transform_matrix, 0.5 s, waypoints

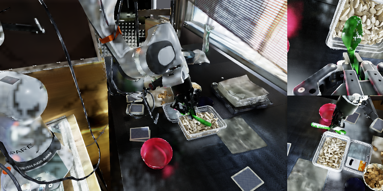R 519 -144 133, 17 -42 -89, 98 2 18, 14. Camera 164 -395 579, 38 66 -65, 85 -53 -3
matrix: 0.056 0.984 0.167 0.519 0.906 0.020 -0.423 -0.144 -0.420 0.175 -0.891 0.133; gripper: 0.014

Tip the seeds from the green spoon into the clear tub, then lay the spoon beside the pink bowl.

matrix: 0.074 0.968 0.241 0.467 0.991 -0.044 -0.128 -0.097 -0.113 0.248 -0.962 0.095; gripper: 0.000
